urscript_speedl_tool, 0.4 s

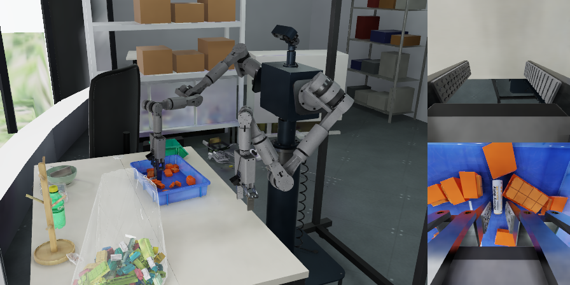R -259 817 1788, -4 100 -1, -47 -1 88, 24. L 113 733 1360, 3 100 1, -35 0 94, 81. Camera 837, 0 34 94, 100 0 0

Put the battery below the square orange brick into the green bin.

speedl(in_tool([0.001, -0.010, -0.002, 0.01, -0.01, 0.02]), a=5) # right
rq_move(255) # right
speedl(in_tool([0.000, 0.000, 0.000, 0.00, 0.00, 0.00]), a=5) # left
rq_move(0) # left
